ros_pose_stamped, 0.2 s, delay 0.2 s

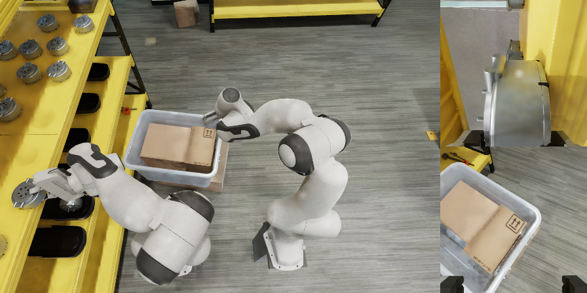R 537 22 241, 31 14 -94, 43 -90 0, 76. L 106 659 436, -39 92 0, 0 0 -100, 44. Camera -196 50 1261, 49 -2 -87, -5 -100 -1
right_pose: {position: {x: 0.5371, y: 0.0220, z: 0.2410}, orientation: {x: -0.961, y: -0.216, z: -0.167, w: 0.037}}
right_gripper: {position: 0.0764}
left_pose: {position: {x: 0.1062, y: 0.6595, z: 0.4361}, orientation: {x: -0.694, y: -0.141, z: 0.140, w: 0.692}}
left_gripper: {position: 0.0444}

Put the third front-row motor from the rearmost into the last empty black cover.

right_pose: {position: {x: 0.5372, y: 0.0221, z: 0.2410}, orientation: {x: -0.961, y: -0.216, z: -0.167, w: 0.038}}
right_gripper: {position: 0.0780}
left_pose: {position: {x: 0.1134, y: 0.6407, z: 0.4440}, orientation: {x: -0.694, y: -0.141, z: 0.140, w: 0.692}}
left_gripper: {position: 0.0000}
